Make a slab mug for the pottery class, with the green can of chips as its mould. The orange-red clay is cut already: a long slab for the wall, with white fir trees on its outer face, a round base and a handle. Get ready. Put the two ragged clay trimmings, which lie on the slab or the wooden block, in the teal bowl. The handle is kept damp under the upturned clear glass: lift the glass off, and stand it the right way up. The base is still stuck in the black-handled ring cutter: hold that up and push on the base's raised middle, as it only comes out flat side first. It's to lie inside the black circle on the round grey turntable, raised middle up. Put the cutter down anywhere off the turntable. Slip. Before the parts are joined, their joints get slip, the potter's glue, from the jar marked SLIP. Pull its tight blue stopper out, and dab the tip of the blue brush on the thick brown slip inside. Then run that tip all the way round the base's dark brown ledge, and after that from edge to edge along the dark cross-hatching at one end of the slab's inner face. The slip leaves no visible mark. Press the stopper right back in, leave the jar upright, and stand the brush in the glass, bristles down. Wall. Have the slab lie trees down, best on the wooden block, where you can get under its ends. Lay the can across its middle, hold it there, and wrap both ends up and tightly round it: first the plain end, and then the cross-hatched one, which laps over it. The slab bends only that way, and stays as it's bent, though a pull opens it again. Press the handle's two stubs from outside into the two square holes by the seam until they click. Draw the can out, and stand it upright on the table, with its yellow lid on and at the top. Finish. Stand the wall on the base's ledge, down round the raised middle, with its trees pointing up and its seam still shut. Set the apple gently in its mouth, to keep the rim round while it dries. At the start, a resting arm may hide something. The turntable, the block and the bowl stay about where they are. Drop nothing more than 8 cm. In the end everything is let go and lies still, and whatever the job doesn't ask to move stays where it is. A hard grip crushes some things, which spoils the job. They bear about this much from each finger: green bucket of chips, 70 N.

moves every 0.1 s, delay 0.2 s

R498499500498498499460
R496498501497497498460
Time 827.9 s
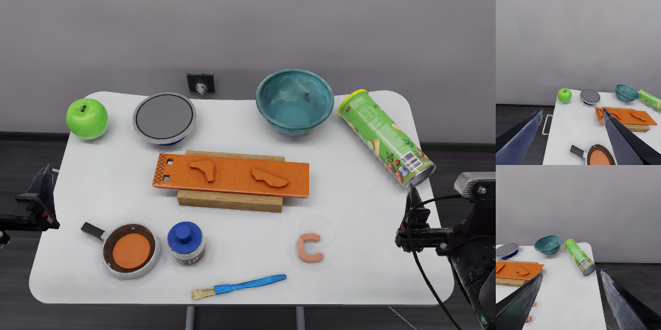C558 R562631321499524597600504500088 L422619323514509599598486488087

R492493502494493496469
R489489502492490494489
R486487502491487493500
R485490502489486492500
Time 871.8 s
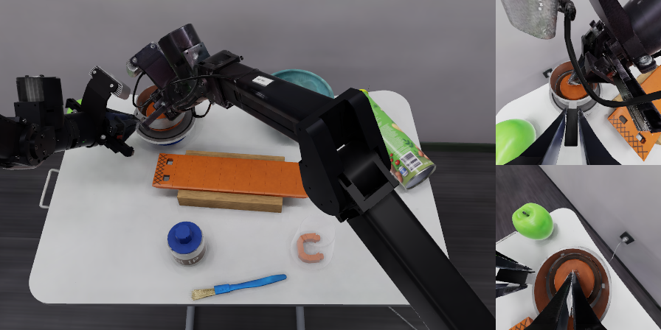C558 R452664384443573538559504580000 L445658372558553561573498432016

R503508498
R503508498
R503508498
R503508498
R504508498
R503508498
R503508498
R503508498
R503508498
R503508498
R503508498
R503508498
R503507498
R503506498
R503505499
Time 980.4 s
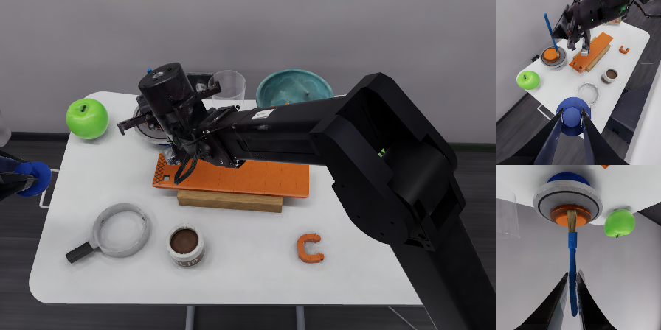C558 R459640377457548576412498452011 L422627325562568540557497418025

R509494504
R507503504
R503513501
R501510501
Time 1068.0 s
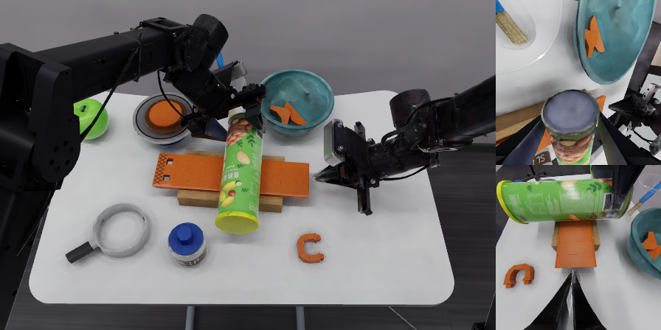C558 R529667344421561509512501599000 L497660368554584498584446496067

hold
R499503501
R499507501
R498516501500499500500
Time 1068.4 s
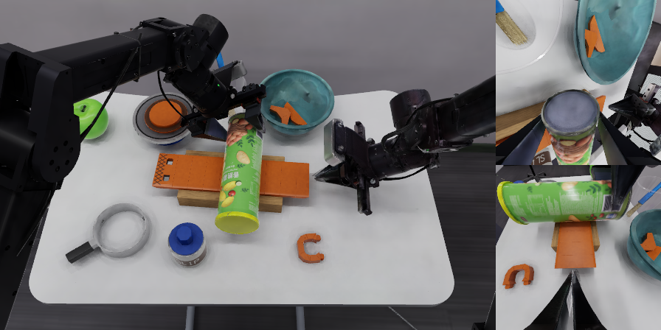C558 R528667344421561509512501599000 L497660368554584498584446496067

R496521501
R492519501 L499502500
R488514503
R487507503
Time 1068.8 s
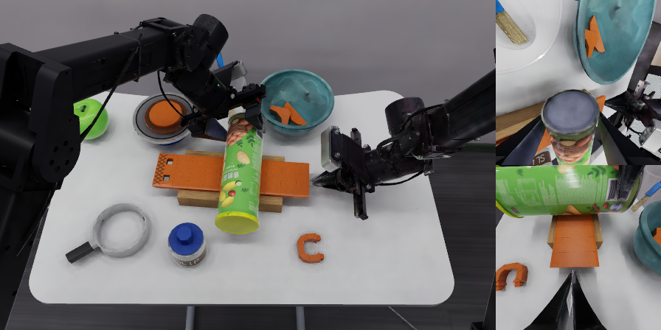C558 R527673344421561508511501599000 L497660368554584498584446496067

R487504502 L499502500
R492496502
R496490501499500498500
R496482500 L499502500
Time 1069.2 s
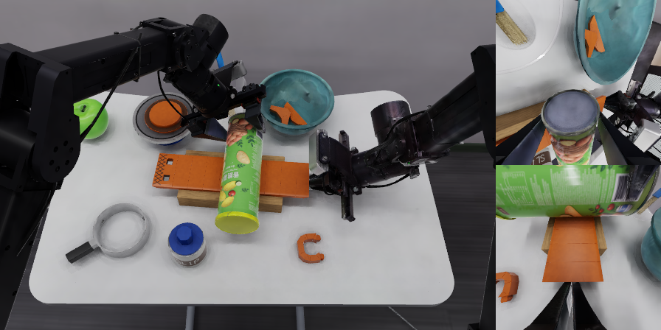C558 R523675345421560508511501599000 L497660368554584498584446496067

R496476501500499499500
R495475501
R494476501500500499500 L499502500
R492477501
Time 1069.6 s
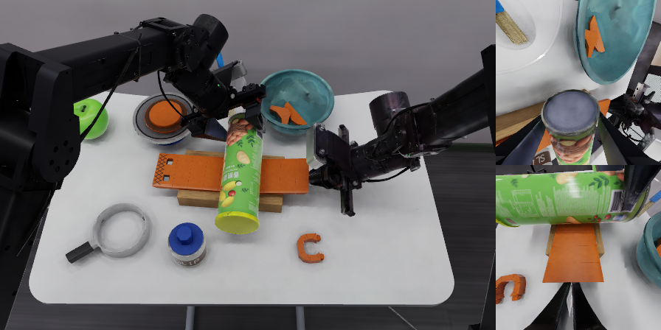C558 R523670345422563507511502599000 L497660368554584498584446496067

R490477501500500499500
R488477502501499499500
R487477502501499499500
R486479502500500499500
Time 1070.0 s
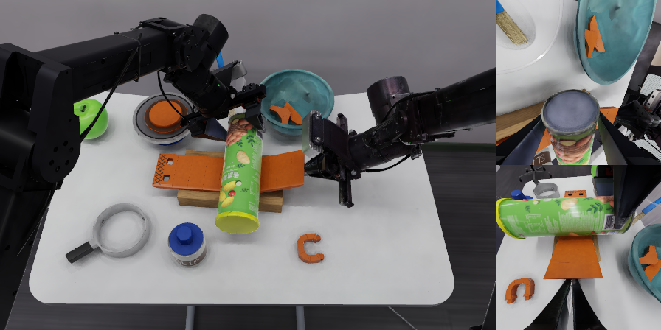C558 R520662345424565507511502599000 L497660368554584498584446496067

R485480502500500498500
R483480502 L499502500
R481480503501499499500
R479483503501500499500
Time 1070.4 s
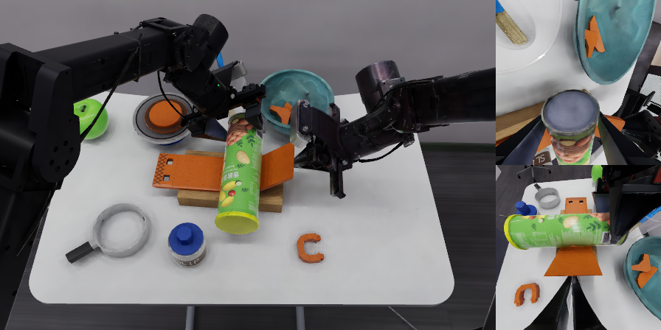C558 R516656346427568507511502599000 L497660368554584498584446496067

R478484503501500499500
R477487503501500498500
R476489504501499498500
R476491504501499498500
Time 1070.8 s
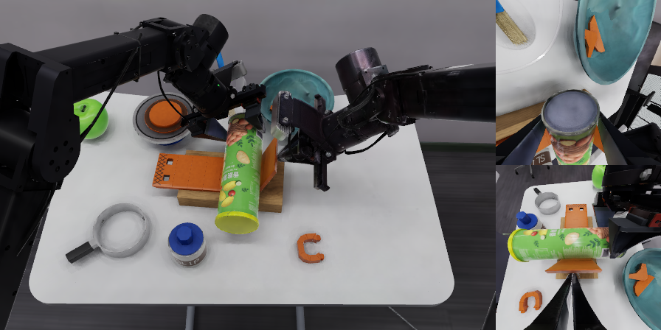C558 R510653346430571507511502599000 L497660368554584498584446496067

R476494503501499499500
R483496502
R488502502500500499500
R490505502500500498500
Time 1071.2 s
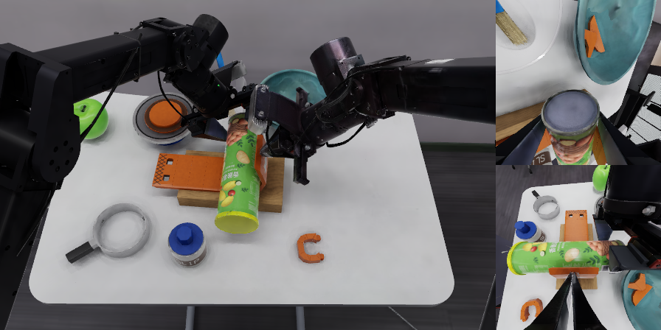C558 R503650347432573507511501599000 L497660368554584498584446495067

R491505502
R492506502
R492507502
R492506502
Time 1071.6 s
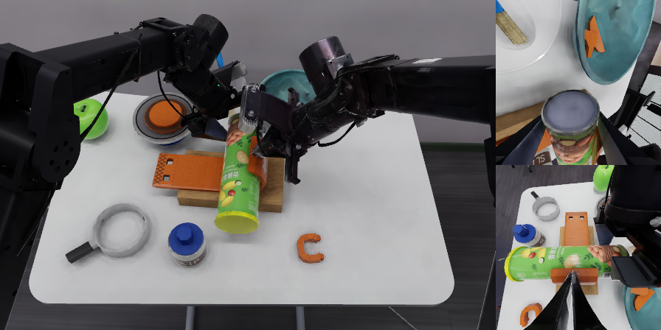C558 R501651347433574506511502599000 L497660368554584498584446495067

R492507502
R491510502
R491510502
R491511502502499498500
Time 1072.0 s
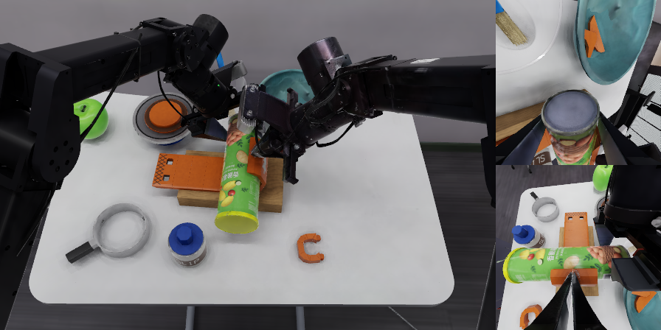C558 R500651347433574506511502599000 L497660368554584498584446495067

R492511502503499497500
R493512501503499497500
R501510499500501496500
R505508501500502496500
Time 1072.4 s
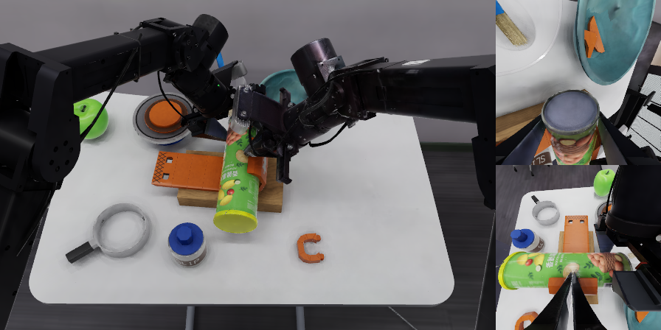C558 R497652348431572506509501600000 L497661368554584498584446495067

R505509500500502496500
R505509500500502496500
R505508501499502496500
R506508500499502495500
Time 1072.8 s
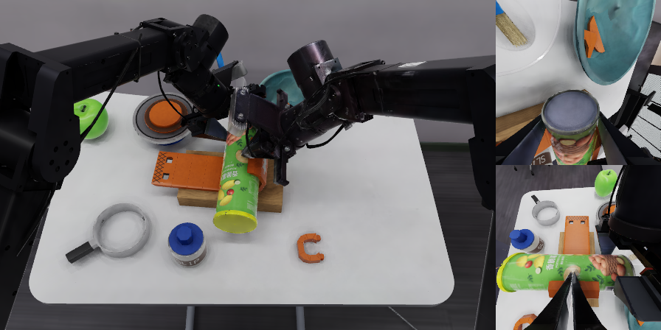C558 R496652347431572506509500600000 L497661368554584498584446495067

R506508500499502495500
R506509500500502496500
R506509500500502496500
R506506500500502495500
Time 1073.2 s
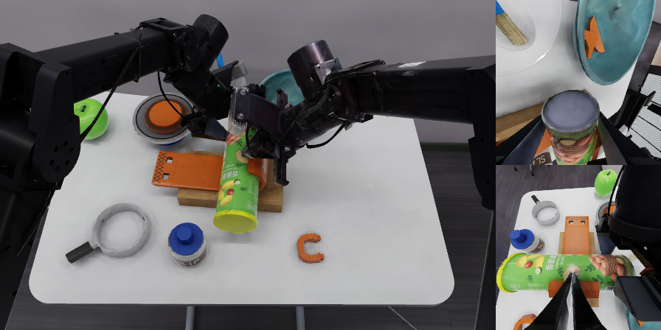C558 R496652347431572506509500600000 L497661368554584498584446495067

R506503500499502495500
R505495500499501495500
R505488500500501496500
R504484499502498495500
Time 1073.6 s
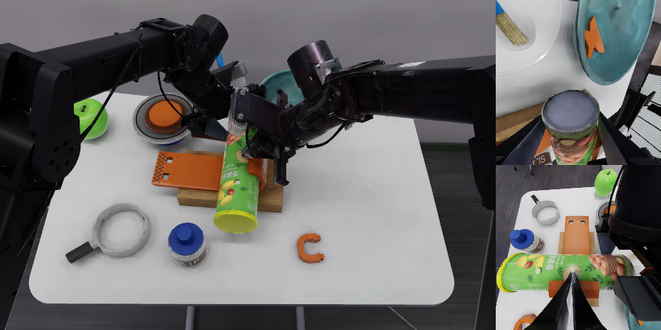C558 R497652347432573506509501600000 L497661368554584498584446495067

R501482499505495495500
R500490496508491491500
R499497493510488489500
R500500492511485487500
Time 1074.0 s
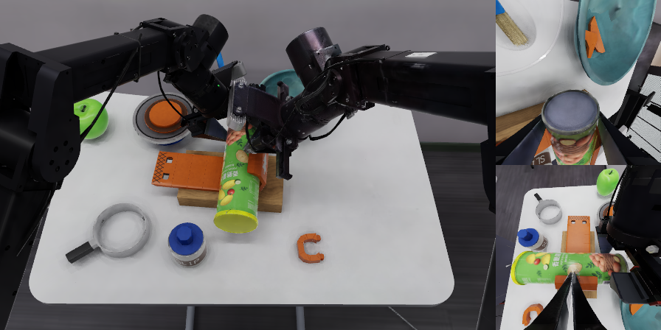C558 R497647346435576504506499600000 L497661368554584498584446496067

R500500492511484487500
R501500493512484487500
R501501492512484487500
R501501493512485487500
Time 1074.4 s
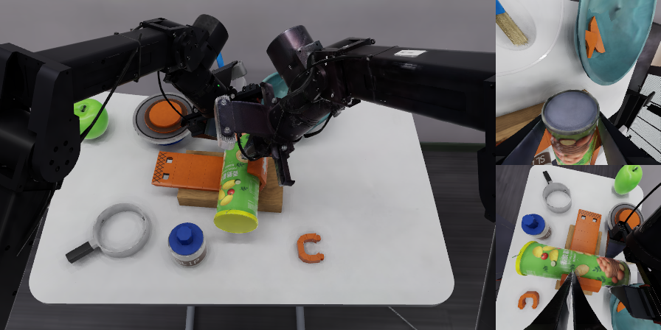C558 R497647343446584502486488598000 L497661368554584498584446496067

R500500494512485488500
R500499494512484487500
R501499494512484487500
R501499494512484487540
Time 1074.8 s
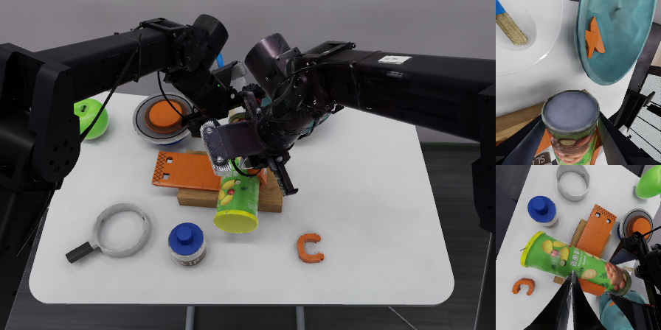C558 R497649339458591504465480592000 L497661368554584498584446496067

R501500494511484487540
R501500494511484487540
R501499494512485487540
R501499494512485487540
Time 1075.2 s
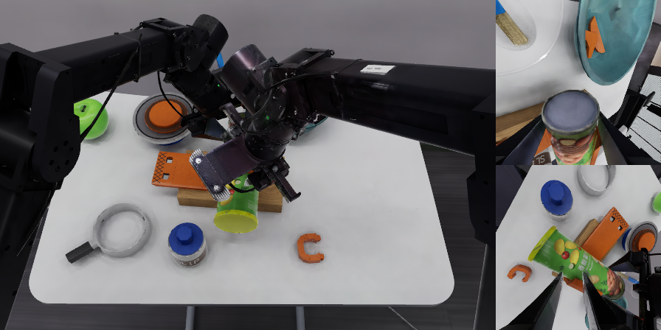C558 R496649336471595508444476579036 L497661368554584498584446496067

R501500494512484487530
R502500494512484487514
R502500494512484487500
R501499495512485487500
